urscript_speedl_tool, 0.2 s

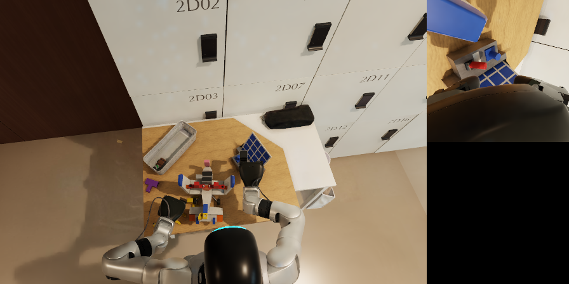R 122 991 439, -10 70 70, -28 -70 66, 45, tips -31 55 132, -31 108 127, -56 43 54. L -152 1069 260, -15 98 10, 52 -1 85, 36, tips 8 62 131, 5 104 133, 43 42 58. Camera 1115, 0 88 47, 100 0 0

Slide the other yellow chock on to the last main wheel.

speedl(in_tool([0.000, 0.000, 0.000, 0.00, 0.00, 0.00]), a=5) # right
rq_move(122) # right
set_thumb([0.000, 0.000, 0.000]) # right
set_index([0.000, 0.000, 0.000]) # right
set_middle([0.000, 0.000, 0.000]) # right
speedl(in_tool([0.004, -0.001, 0.001, 0.00, 0.00, 0.00]), a=5) # left
rq_move(142) # left
set_thumb([0.000, 0.000, 0.000]) # left
set_index([0.000, 0.000, 0.000]) # left
set_middle([0.000, 0.000, 0.000]) # left
